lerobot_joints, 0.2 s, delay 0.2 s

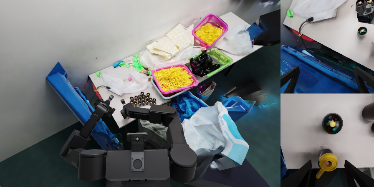R joints -58 2 93 -72 -72 -44 64, 439 76 50, 12 7 -99, 50 -87 0, 59. L joints 22 -34 -26 111 22 -4 -82, 448 231 191, 58 1 -81, -49 -80 -36, 99. Camera -117 -4 1301, 52 -1 -86, -2 -100 1
{"right_j1.pos": -57.5, "right_j2.pos": 1.7, "right_j3.pos": 93.0, "right_j4.pos": -72.2, "right_j5.pos": -72.2, "right_j6.pos": -43.7, "right_j7.pos": 64.3, "right_grip.pos": 59, "left_j1.pos": 22.4, "left_j2.pos": -34.5, "left_j3.pos": -26.4, "left_j4.pos": 111.2, "left_j5.pos": 22.4, "left_j6.pos": -3.9, "left_j7.pos": -82.5, "left_grip.pos": 99}

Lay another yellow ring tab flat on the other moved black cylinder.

{"right_j1.pos": -59.2, "right_j2.pos": 2.8, "right_j3.pos": 92.6, "right_j4.pos": -75.2, "right_j5.pos": -72.2, "right_j6.pos": -45.4, "right_j7.pos": 66.5, "right_grip.pos": 63, "left_j1.pos": 22.6, "left_j2.pos": -34.3, "left_j3.pos": -26.5, "left_j4.pos": 111.4, "left_j5.pos": 22.4, "left_j6.pos": -3.8, "left_j7.pos": -82.9, "left_grip.pos": 99}
